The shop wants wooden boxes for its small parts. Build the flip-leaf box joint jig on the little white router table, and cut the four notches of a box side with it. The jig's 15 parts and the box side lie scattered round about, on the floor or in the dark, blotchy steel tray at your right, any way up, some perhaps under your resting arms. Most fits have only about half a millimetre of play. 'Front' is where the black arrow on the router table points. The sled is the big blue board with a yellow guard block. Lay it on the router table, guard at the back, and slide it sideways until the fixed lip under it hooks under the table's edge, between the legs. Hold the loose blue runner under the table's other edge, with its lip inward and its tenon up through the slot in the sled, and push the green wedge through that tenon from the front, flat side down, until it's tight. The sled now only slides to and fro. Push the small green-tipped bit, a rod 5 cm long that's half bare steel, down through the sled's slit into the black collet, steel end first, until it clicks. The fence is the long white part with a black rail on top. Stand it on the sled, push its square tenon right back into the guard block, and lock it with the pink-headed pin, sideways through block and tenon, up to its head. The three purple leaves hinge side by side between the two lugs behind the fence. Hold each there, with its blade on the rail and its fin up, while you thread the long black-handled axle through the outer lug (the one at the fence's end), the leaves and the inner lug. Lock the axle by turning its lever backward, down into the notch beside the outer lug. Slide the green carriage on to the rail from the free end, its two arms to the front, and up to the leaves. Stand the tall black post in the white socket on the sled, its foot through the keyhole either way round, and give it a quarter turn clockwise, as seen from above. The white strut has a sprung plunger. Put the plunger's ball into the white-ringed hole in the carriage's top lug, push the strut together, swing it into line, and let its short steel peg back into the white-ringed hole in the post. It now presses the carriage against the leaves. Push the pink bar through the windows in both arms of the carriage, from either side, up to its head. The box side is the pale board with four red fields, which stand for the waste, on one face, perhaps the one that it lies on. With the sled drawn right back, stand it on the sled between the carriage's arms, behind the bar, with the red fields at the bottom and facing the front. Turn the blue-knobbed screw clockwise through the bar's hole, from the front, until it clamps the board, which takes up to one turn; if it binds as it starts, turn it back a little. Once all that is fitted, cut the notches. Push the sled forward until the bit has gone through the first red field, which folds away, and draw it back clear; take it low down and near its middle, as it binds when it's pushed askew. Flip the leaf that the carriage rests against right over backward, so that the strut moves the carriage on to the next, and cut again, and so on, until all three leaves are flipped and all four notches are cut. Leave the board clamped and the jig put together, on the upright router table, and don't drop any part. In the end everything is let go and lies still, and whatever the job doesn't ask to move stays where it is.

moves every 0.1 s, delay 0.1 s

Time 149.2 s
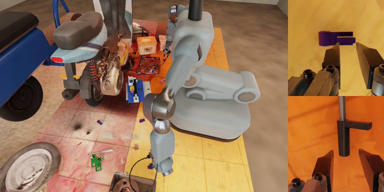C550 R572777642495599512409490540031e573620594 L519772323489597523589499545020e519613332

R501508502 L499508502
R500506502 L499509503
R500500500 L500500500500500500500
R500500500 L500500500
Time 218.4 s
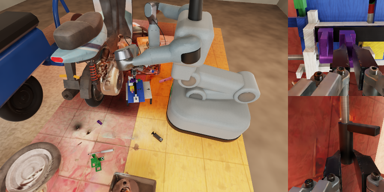C550 R469742537424565498435424495015e520607569 L481735499500600499510499400007e475623418

L501505501e502508499
L501503500e502508498
L501502501
L500502501
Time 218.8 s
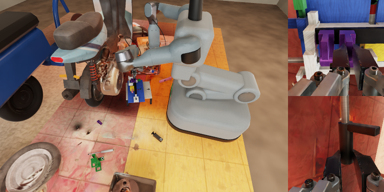C550 R469742537424565498435424495015e520607569 L481737499500600499509499400007e476625418

L500503501
L501502502
L501501504
L501501504
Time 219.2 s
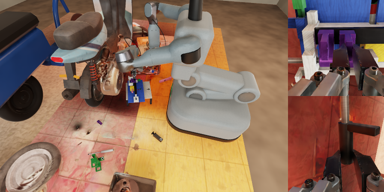C550 R469742537424565498435424495015e520607569 L481737500500600499509499400007e476626418

L501501504
L500500504
L500501504
L501501503
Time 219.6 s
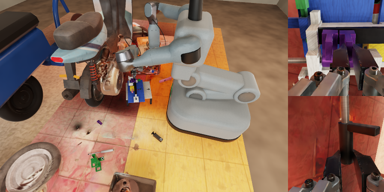C550 R469742537424565498435424495015e520607569 L481737501500600499509499400007e476626419

L502500502
L502500501
L502501502
L502501501
L501500501
L500500500
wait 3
L501500500
L502499500
L502499500
hold
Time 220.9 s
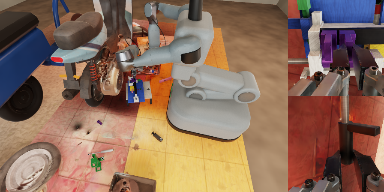C550 R469742537424565498435424495015e520607569 L482737501500600499509499400007e476626419

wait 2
R500500498
R500500496
R500500495
R501500493
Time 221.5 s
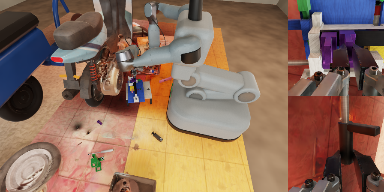C550 R469742537424565499435424495015e520607569 L482737501501600499509499400007e476626419

R501500492
R501500492
R501500492e494500492
R501500491e493500491
